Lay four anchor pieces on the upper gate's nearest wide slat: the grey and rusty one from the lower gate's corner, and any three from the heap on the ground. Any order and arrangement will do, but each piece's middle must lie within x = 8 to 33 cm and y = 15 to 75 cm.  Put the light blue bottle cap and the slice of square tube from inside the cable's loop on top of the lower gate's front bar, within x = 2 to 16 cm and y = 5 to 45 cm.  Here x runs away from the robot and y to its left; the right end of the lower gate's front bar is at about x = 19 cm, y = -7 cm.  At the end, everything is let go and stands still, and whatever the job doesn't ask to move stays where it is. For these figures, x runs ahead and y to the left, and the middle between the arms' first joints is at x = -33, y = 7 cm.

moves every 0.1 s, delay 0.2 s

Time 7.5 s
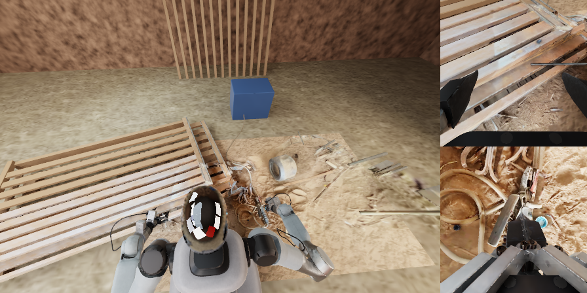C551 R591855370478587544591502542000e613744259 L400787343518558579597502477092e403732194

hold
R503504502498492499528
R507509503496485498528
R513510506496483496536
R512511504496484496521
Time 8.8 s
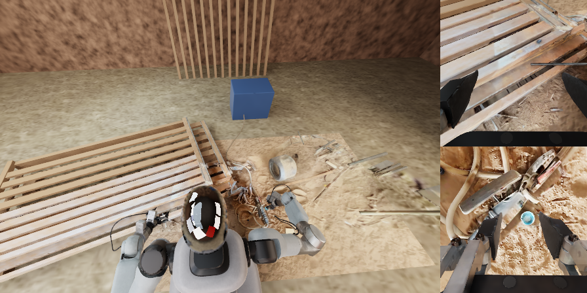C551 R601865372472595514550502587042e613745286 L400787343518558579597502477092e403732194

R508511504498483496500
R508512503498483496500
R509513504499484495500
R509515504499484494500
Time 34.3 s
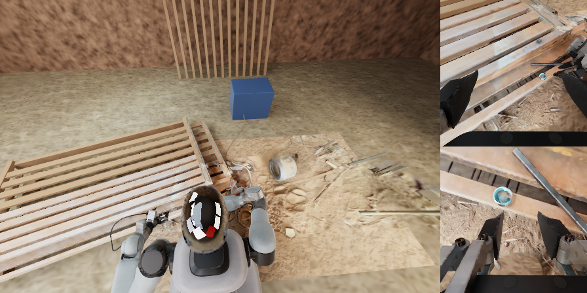C551 R455851371470588537579501561039e558746344 L400787343518558579597502477092e403732194

R526503493498495499495
R537506496498495498500e530489496
R522503496499496499500
R522504495498497499500
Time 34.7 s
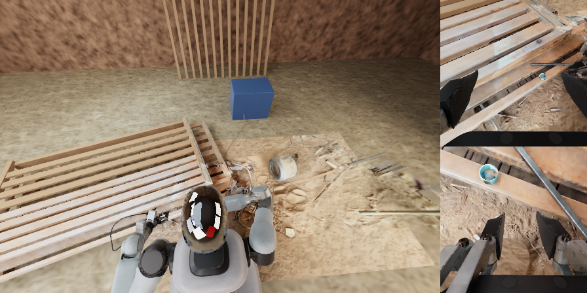C551 R465852369469589533575501566035e568742344 L400787343518558579597502477092e403732194

R526506494498495499500
R537509497499495498500
R523505496499497499500
R522505496498497499500
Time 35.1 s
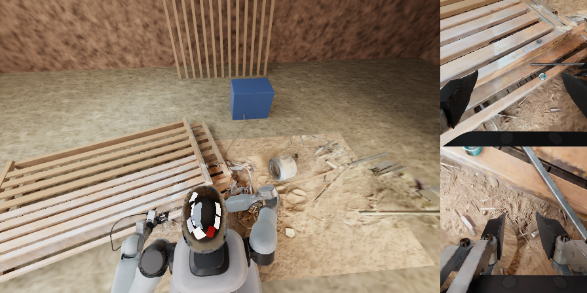C551 R477854367469590530571501571034e576738343 L400787343518558579597502477092e403732194

R526506495498494499500e514484501
R537509496499495498500e517481500
R523505498499497499500
R522506496499497498500
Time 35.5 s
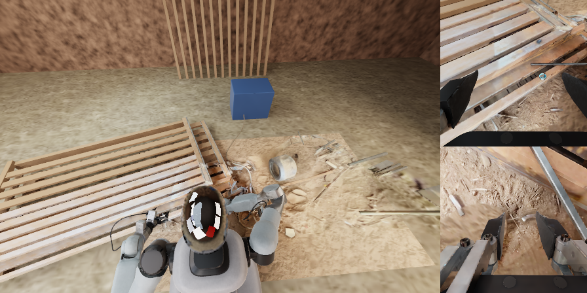C551 R488857365469591526566501575034e583734341 L400787343518558579597502477092e403732194

R528507497499495498500
R537510495498495498500
R524506498499497499500
R523506499499497499500
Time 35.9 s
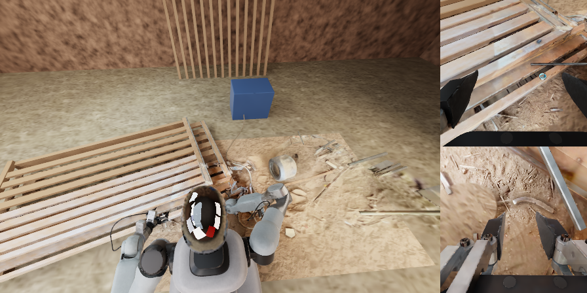C551 R499860363469593522561502579034e588729340 L400787343518558579597502477092e403732194

R527508499499495499500
R538511500499496497500
R524507500499498498500
R522507501499497499500
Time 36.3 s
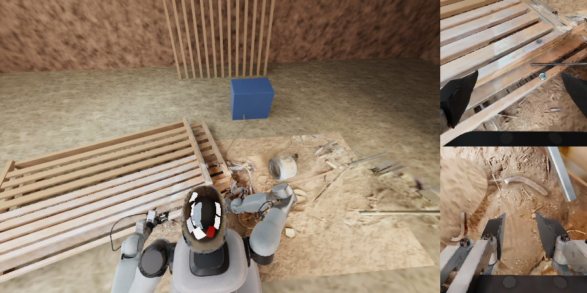C551 R508863362470593519557502582034e592727338 L400787343518558579597502477092e403732194

R527509501499495499500
R539513502499496497500
R524508502499498498500
R523509503499497498500
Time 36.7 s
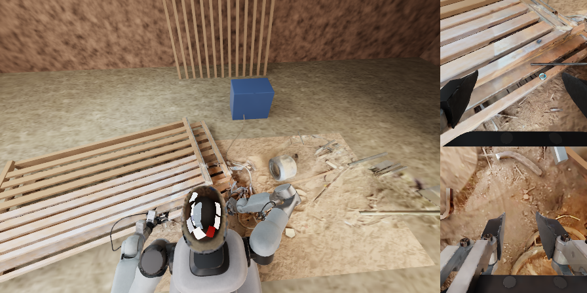C551 R521867361471595515552502586034e596724337 L400787343518558579597502477092e403732194

R527511503499495499500
R534513503500496498500
R525509503500498498500
R514511502499499499500e495501504
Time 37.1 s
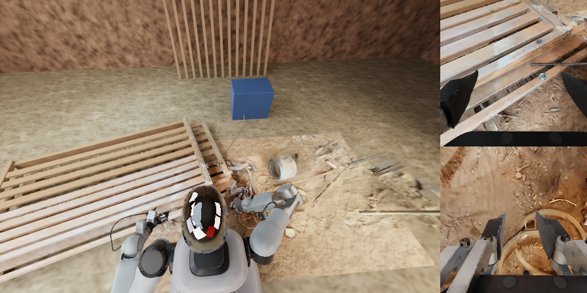C551 R532872361472595513547502588034e597723336 L400787343518558579597502477092e403732194

R508514503500498499500e491505506
R507514503
R505512501
R505510500
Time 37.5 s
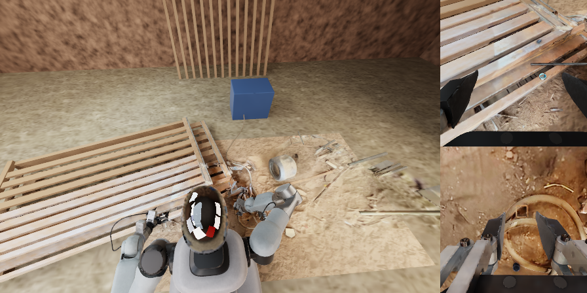C551 R537876362474596512545501589034e596724337 L400787343518558579597502477092e403732194

R504508500499499500500
R503507500
R502507501
R502507500
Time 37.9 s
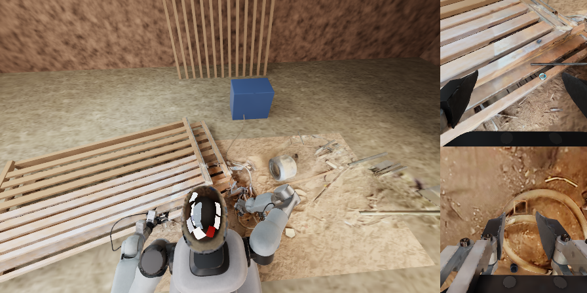C551 R538880362474596511545502590034e595726337 L400787343518558579597502477092e403732194

R502507500500499500500
R501504500
hold
hold
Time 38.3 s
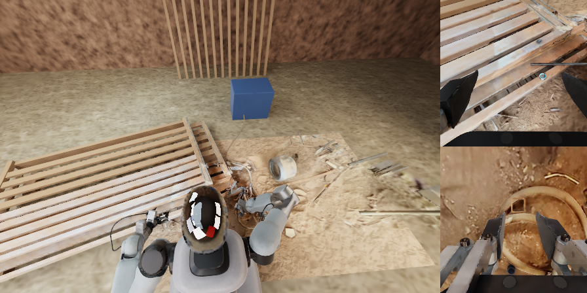C551 R540882362474596511544501590034e593727337 L400787343518558579597502477092e403732194

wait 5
R498508501
R496515501
R497513501
R498510502
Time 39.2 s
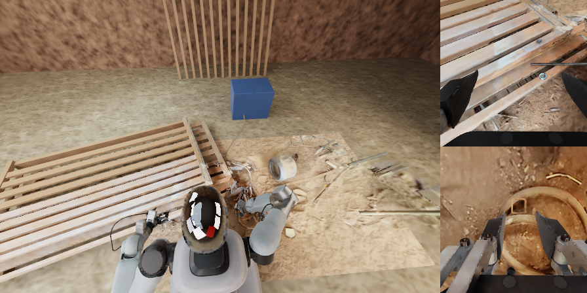C551 R539885362474596511543502590034e592729337 L400787343518558579597502477092e403732194

R498509503
R497509502
R498508502
R499505502
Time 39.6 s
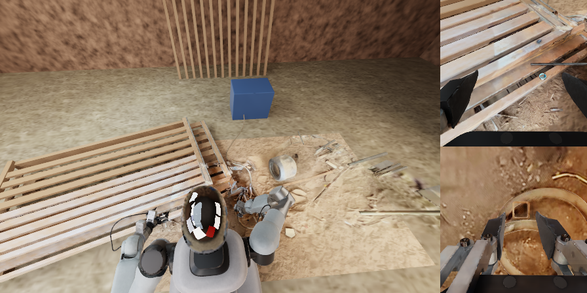C551 R538889363474596511543502590034e589733338 L400787343518558579597502477092e403732194

R499505501
R498506502
R497506501
R498504502
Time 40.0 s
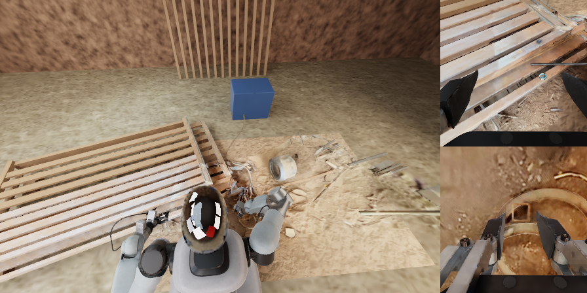C551 R537892363474596511543502590034e587735338 L400787343518558579597502477092e403732194

R499501501500500500465
R499500501500500500465
R499500501500500500476
R500499501500500500479
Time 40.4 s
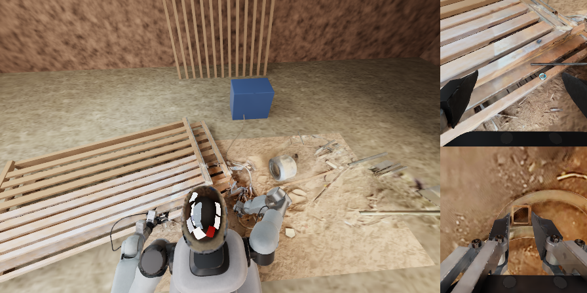C551 R537893363474596511543502590021e586736338 L400787343518558579597502477092e403732194

R500499501500500500479
R500499501500500500479
hold
hold
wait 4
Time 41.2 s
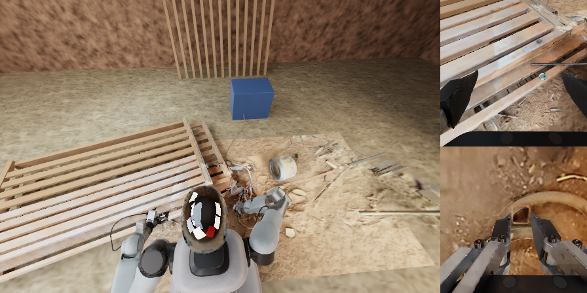C551 R537893363474596511543502590021e588734338 L400787343518558579597502477092e403732194

R496478500500501500490
R492456499500502500490
R475452500500505501490
R461458495500508501490
R453460494500508502490
R454461495500508502490
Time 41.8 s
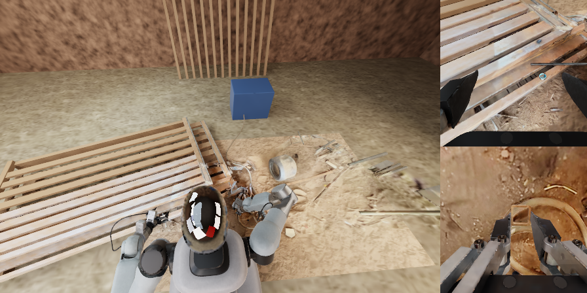C551 R532878363476596512549501587021e592727338 L400787343518558579597502477092e403732194

R454462498500508501490
R453462499500508501490
R452462503501509501490
R453463505501509501490e479491518
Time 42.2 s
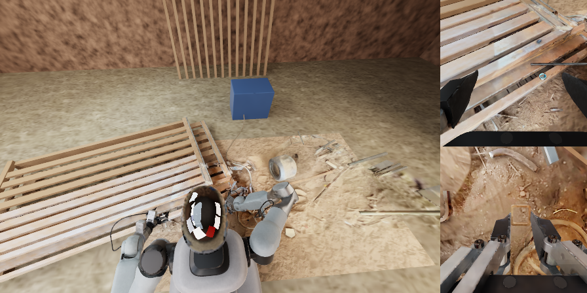C551 R515863362478596515560501580021e592723340 L400787343518558579597502477092e403732194

R453465509500508502490e473488522
R454465514501507501490
R461473514501507500490
R464480512501506501490
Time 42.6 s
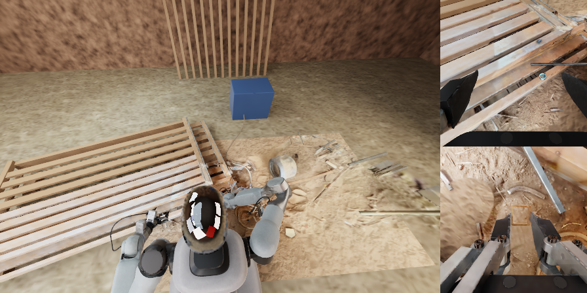C551 R495847366480596519572502569021e583721347 L400787343518558579597502477092e403732194

R468485513501507500490e471493516
R467492514501508500490e465496516
R466499516501507500490
R468504514500507500490
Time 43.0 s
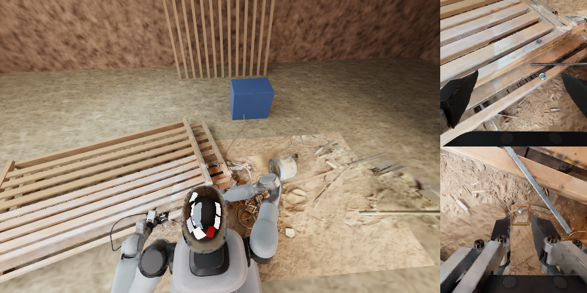C551 R480840370481596521579502562021e571721352 L400787343518558579597502477092e403732194

R469511513501507500490
R471519512501507500490
R473523510500507499490
R485514507500505499490
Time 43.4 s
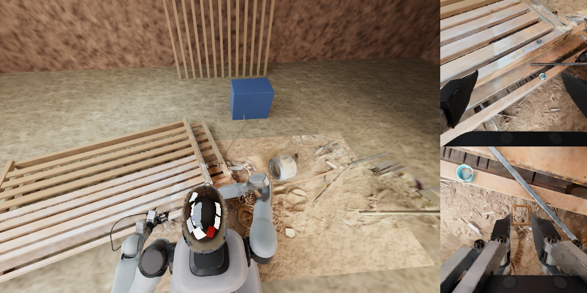C551 R467844375483596523584502554021e559725355 L400787343518558579597502477092e403732194

R485515507500504500490
R484520508500505500490
R481521505500505500490e479524491
R488514505500504500490e488520491
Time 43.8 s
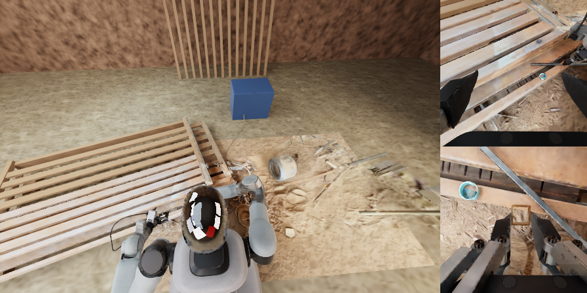C551 R459851378485596524587502549021e549732354 L400787343518558579597502477092e403732194

R493513502
R494513502
R495513500
R497511500
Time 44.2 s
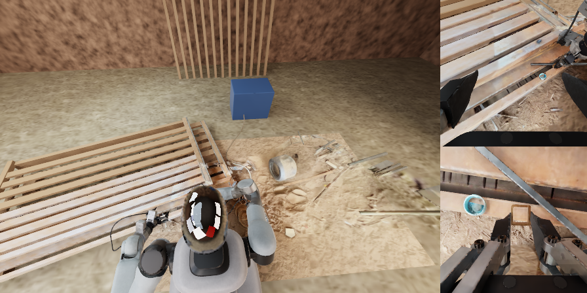C551 R455856380485596524589502546021e544738352 L400787343518558579597502477092e403732194

R498509501e497512493
R498506500e499512493
R499507498
R500507500
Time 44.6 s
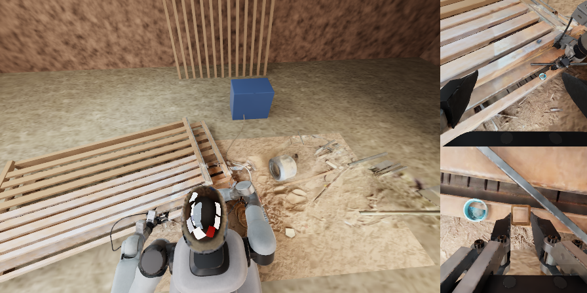C551 R454859380485596524589502546021e542741350 L400787343518558579597502477092e403732194

R500508499
R500507499
R500505499500500500514
R500503499500500500512e500506497
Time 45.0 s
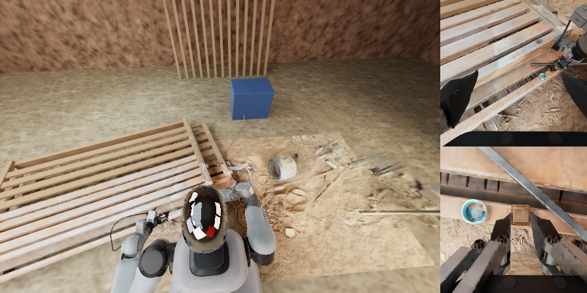C551 R454862380486596524589502546021e541743349 L400787343518558579597502477092e403732194

R500502499500500500509e501505497
R501502498
hold
hold
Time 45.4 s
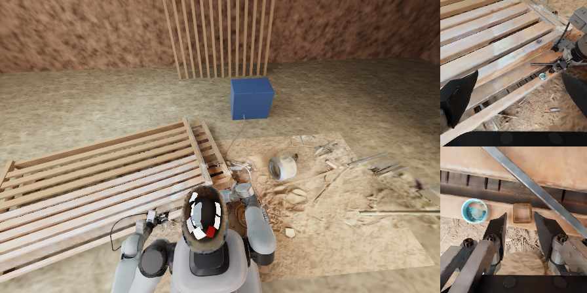C551 R453862380485596524589502546031e542743349 L400787343518558579597502477092e403732194

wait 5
R504479501501502500500
R508457500502504500500
R515453505505508503500
R523461507507512505500
R532469506507515504500
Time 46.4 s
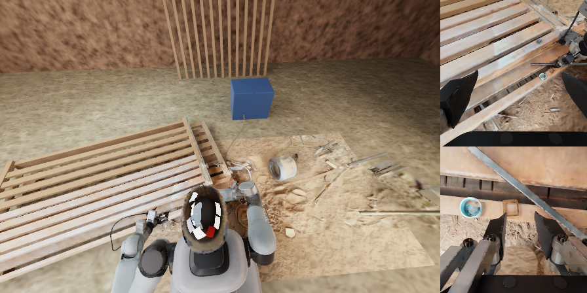C551 R458850381487595529592501539031e549741349 L400787343518558579597502477092e403732194

R529469507508515503500
R529472508508514503500
R531475509508515503500
R532483511507514501500
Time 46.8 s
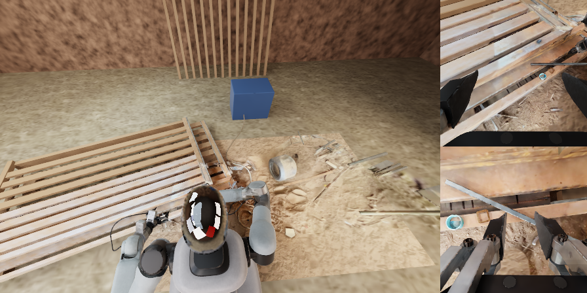C551 R472839386492590543599501517031e562738348 L400787343518558579597502477092e403732194

R529490511507513501500
R521495508505509501500
R522502508504509500500
R527506512506512500500e502499500
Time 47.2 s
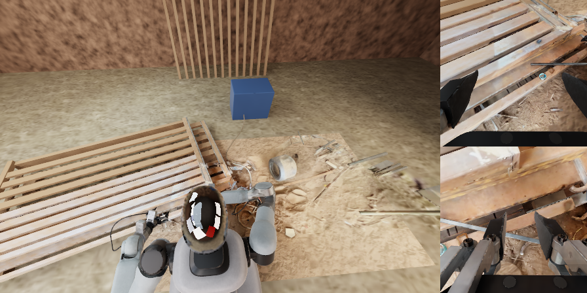C551 R485834392500585553600501498031e569738346 L400787343518558579597502477092e403732194

R525508510505510499500e501497501
R526510512505509498500
R528511515507512498500
R526513510505510498500
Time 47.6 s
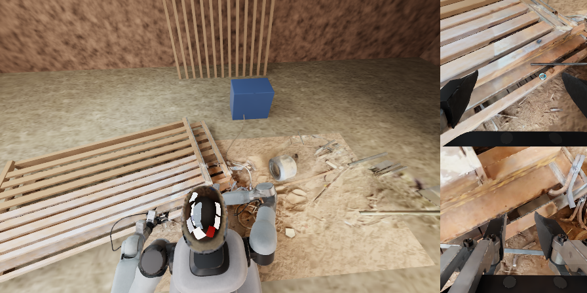C551 R494836397509580559598502483031e571738345 L400787343518558579597502477092e403732194

R524514509504510498500
R527514512506512498500e492504501
R523514510505510498500e492503501
R524513511505509497500
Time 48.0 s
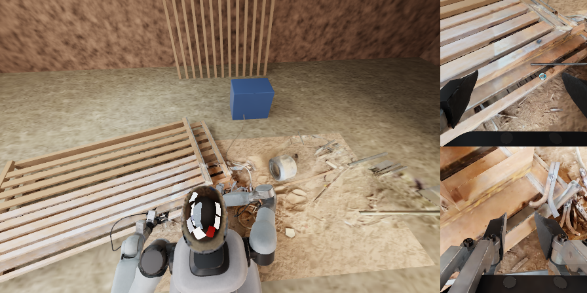C551 R506841402521575563594502466031e569741344 L400787343518558579597502477092e403732194

R526513513506511497500
R525515510504510497500
R517515508503507498500
R511514507502504499500
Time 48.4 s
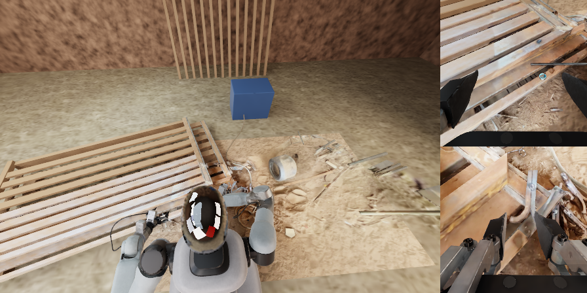C551 R516847407533569564588501453031e566744343 L400787343518558579597502477092e403732194

R506513506501502500500
R505510505501502500500e497513491
R504508504e498513491
R503509501500502500500
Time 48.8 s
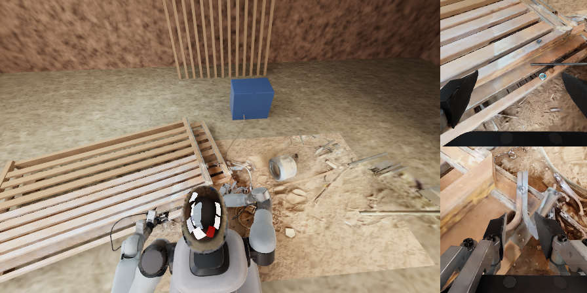C551 R520851410537567565586502449031e564748342 L400787343518558579597502477092e403732194

R502506503
R501505503501501500500
R502506503
R501506503501501500500e497510492
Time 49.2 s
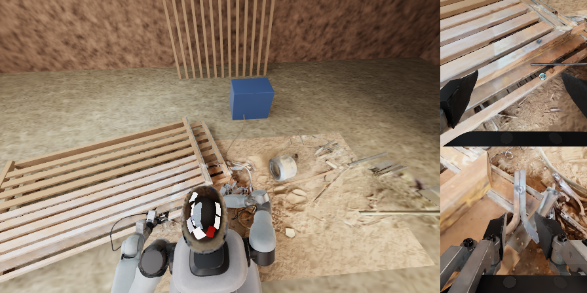C551 R522854411539567564585501447031e564751339 L400787343518558579597502477092e403732194

R500503502e499508493
R499503498
hold
R498500499
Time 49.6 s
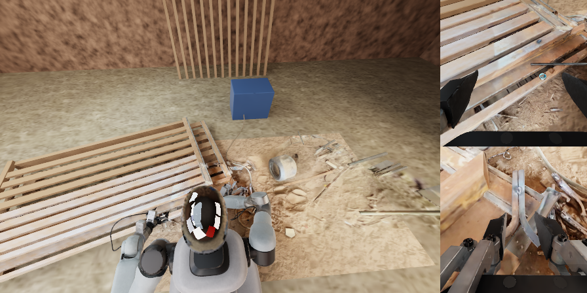C551 R522855412539566564584502446031e563753338 L400787343518558579597502477092e403732194

hold
hold
R502506506
R505511510
R507509509
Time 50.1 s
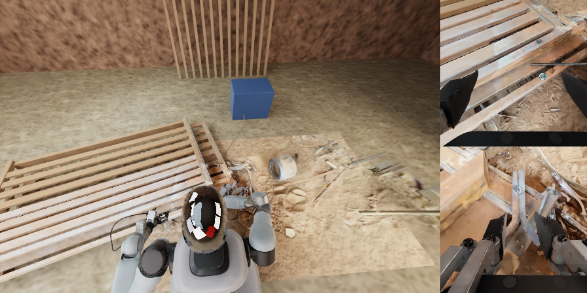C551 R522856412539566564585502447031e563753337 L400787343518558579597502477092e403732194

R506508507
R503507507
R503507506e497508494
R503506506e498508493
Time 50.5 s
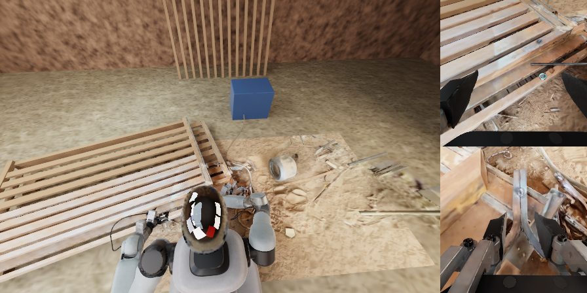C551 R524860415539566564584502446031e562755336 L400787343518558579597502477092e403732194

R503505503
R502504504
R502504505
R503505504
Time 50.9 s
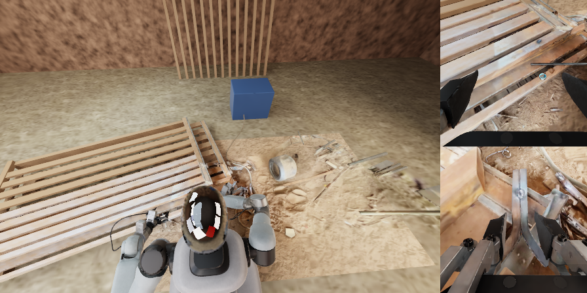C551 R526862417539566564584502446031e561757335 L400787343518558579597502477092e403732194

R502503503
R500502502500500500468
R499501501500500500468e498504497
R499500500499500500479
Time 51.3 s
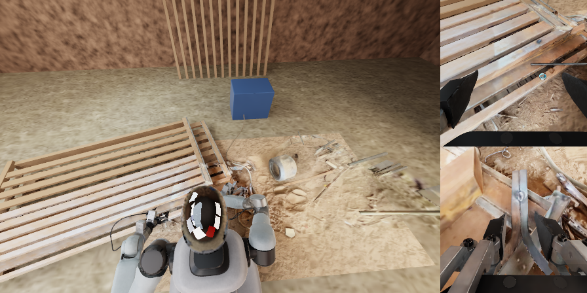C551 R527863418540566564584502446026e560757335 L400787343518558579597502477092e403732194

R499501500499501500481
R500500500500500500481
R500500500500500500481
hold
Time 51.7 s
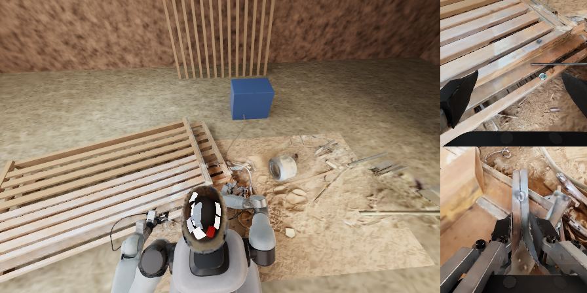C551 R526863418540566563584501446020e561757335 L400787343518558579597502477092e403732194

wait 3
R499477501500498500490
R498455501500497500490
R492441507502491501490
R485440507502485501490
R485442505501483501490
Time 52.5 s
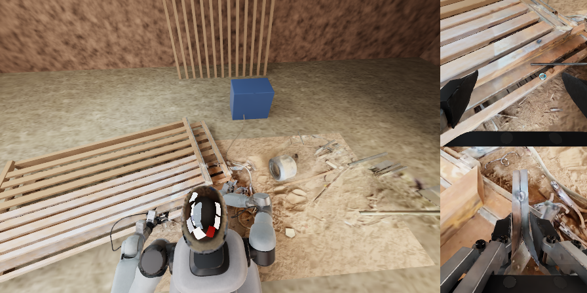C551 R526849419537566565587501450020e569751337 L400787343518558579597502477092e403732194

R483442506501482501490
R473448504502481501490
R465455501502480501490e516469508
R462469498501482501490e506477510
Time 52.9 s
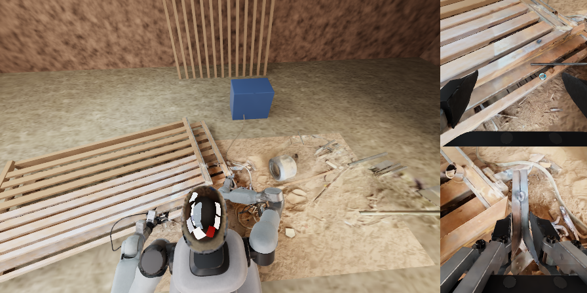C551 R520828420520565573596501473020e582739339 L400787343518558579597502477092e403732194

R465477499502486500490
R465484498501487500490
R462489497501487500490
R462490498502488500490
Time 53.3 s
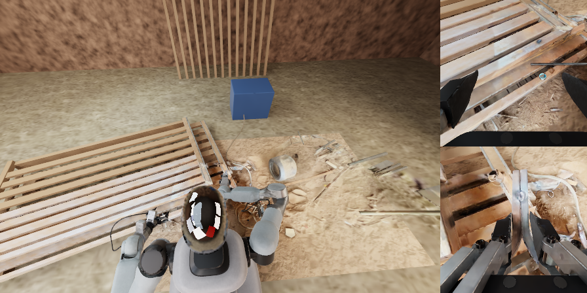C551 R506819419503565576600501496020e584732342 L400787343518558579597502477092e403732194

R461493496501489501490
R476495498501493501490
R477495499501493500490
R469495498501491500490
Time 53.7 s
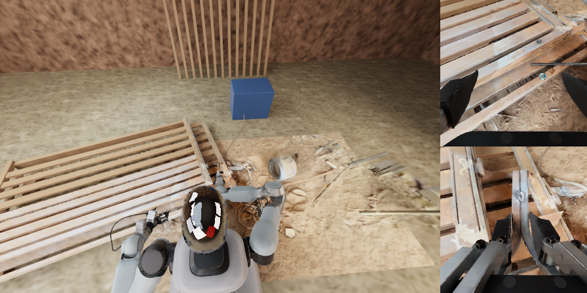C551 R492817417491564576600502510020e580731344 L400787343518558579597502477092e403732194

R460493498501489501490
R477495499501493500490
R479495500501493500490
R470495498501491500490
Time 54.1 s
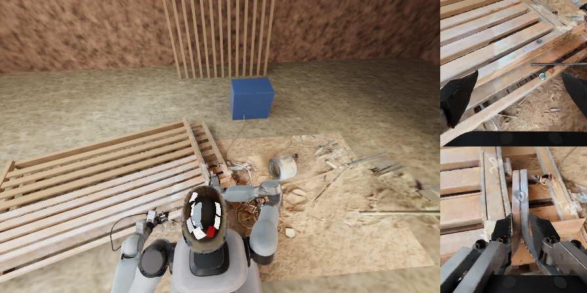C551 R481816416482564575598502522020e576731347 L400787343518558579597502477092e403732194

R461493498502489500490
R476495499501493500490
R478496500501494500490
R470496499501491501490
